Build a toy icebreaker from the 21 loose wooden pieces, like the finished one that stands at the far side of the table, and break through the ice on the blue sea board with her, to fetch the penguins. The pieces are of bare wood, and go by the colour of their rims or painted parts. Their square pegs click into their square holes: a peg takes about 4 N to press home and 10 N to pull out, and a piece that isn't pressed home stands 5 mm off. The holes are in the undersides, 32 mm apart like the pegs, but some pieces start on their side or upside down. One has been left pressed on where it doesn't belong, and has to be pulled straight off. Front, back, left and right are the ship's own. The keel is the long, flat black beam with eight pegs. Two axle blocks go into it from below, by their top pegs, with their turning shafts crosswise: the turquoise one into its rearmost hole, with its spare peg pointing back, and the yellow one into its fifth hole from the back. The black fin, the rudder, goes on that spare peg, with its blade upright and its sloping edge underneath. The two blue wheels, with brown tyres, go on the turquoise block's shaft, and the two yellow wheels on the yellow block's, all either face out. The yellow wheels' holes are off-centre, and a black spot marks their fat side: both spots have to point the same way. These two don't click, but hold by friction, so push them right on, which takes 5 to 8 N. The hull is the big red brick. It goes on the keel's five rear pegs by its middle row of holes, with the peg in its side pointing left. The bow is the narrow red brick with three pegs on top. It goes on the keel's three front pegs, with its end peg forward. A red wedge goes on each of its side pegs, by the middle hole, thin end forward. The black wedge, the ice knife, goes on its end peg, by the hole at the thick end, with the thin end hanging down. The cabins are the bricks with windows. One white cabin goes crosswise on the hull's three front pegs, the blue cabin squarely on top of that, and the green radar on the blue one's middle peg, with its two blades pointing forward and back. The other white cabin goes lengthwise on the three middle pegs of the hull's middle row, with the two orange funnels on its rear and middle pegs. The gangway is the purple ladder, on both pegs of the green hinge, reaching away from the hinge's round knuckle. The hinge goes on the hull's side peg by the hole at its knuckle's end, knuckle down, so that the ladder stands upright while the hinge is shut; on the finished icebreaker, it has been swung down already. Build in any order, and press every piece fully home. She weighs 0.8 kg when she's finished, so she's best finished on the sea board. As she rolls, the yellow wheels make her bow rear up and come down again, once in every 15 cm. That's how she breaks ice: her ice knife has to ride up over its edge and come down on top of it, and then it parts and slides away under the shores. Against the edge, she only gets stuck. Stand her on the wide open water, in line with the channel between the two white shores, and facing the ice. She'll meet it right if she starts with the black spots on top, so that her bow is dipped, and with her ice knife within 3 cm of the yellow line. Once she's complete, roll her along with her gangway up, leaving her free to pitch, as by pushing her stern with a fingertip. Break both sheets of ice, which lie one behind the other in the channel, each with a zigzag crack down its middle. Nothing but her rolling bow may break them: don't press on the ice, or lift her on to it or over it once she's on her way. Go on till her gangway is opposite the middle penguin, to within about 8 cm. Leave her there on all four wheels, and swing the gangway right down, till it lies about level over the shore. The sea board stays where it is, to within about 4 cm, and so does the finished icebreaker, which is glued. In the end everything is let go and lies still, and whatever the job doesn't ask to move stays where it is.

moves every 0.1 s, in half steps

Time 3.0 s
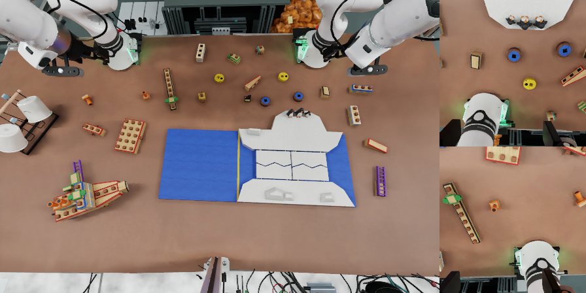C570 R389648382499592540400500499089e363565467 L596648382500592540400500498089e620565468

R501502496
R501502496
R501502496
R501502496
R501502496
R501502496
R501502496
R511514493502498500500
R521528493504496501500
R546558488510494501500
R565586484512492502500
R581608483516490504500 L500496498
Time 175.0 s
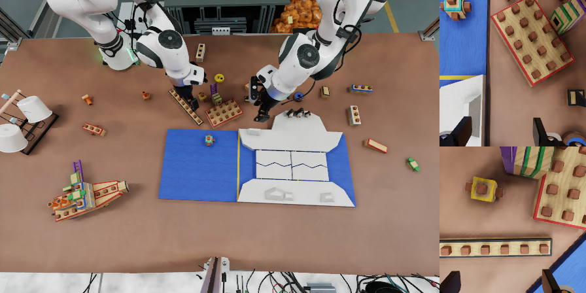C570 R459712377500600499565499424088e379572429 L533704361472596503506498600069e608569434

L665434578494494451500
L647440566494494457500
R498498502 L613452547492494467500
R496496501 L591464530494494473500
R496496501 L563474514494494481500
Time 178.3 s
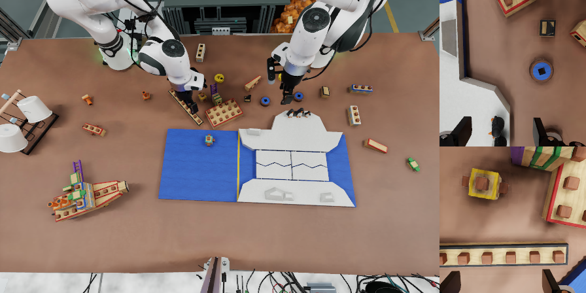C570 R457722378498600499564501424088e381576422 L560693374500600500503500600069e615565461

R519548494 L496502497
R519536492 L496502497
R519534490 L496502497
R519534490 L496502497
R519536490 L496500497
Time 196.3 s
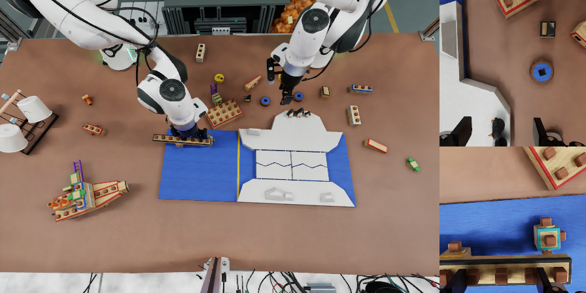C570 R466713334501600499600499491077e380591401 L560693374500600500503500600069e615565461

R500474500499488504490
R498474500499488504490
R498474500499490504490
R498478500500492502490
R496484499
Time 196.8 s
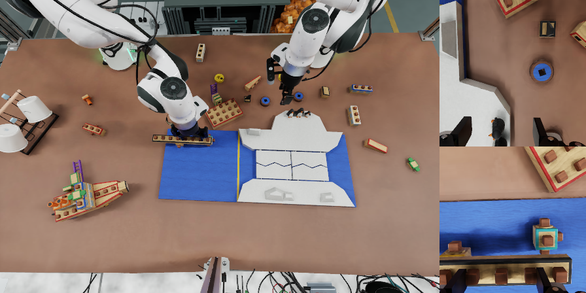C570 R466710334501600499600499495077e380591401 L560693374500600500503500600069e615565461

R494490501
R494496501
R496498503
R497498504
R497498504
R497498504
R497498504
R497500504
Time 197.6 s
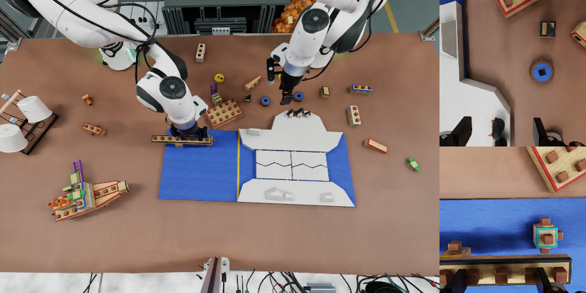C570 R466709333500600499600499497077e379591401 L560693374500600500503500600069e615565461

R497500504
R497502504
hold
hold
hold
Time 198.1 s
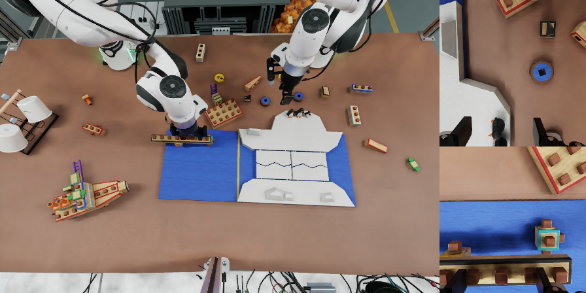C570 R466709334500600499600500497077e379590402 L560693374500600500503500600069e615565461

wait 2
R503504508
R504508519
R506518529
R509524538
R510528530
R508526519
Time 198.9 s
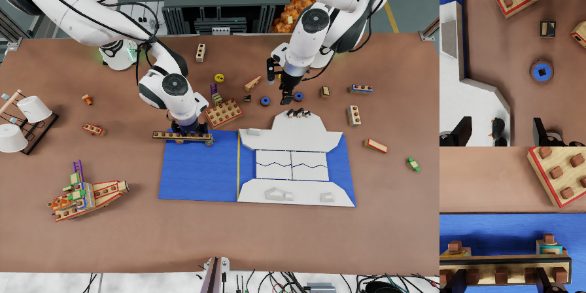C570 R466713340500600500600500497077e380590402 L560693374500600500503500600069e615565461

R505518507
R504510497
R505506493
R507504493
R507504493
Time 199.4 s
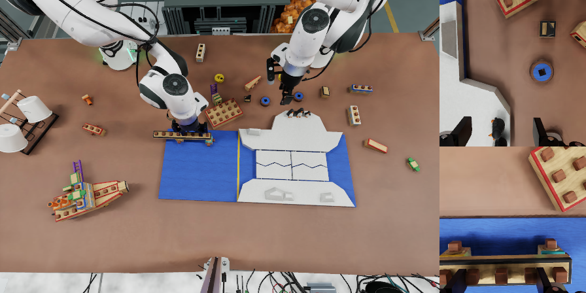C570 R466714340500600500600500497077e380590402 L560693374500600500503500600069e615565461

R507504495
R506504497
R504504499
R502504498
R502502498
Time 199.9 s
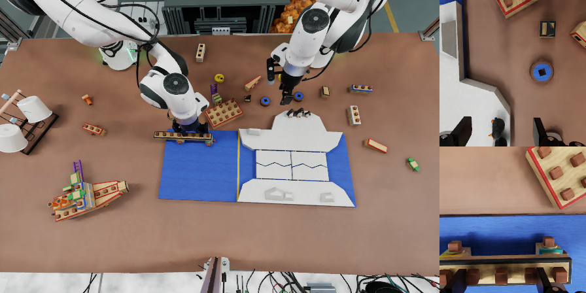C570 R466715340500600499600500496077e380590402 L560693374500600500503500600069e615565461

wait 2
R502504500
R502506498
R502510498
R502512498
R502516500
R504518501
R504520501
R502524500
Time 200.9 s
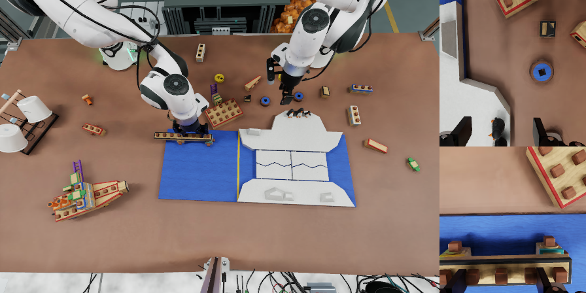C570 R466716339500600498600500496077e380590402 L560693374500600500503500600069e615565461

R502528500
R502528500
R504520501
R502516500
R502516500
R502516500
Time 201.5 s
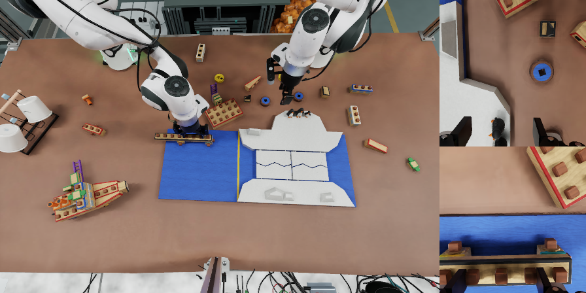C570 R466718339500600498600500496077e381591401 L560693374500600500503500600069e615565461

R502516500
R502512500
R504510503
R504510503
R504510503
R504510503
R504510503
R504510503
R504510503
R504510503
R504510503
R504510503
R502516500
R502524500
R502530500
R500536500
R500536500
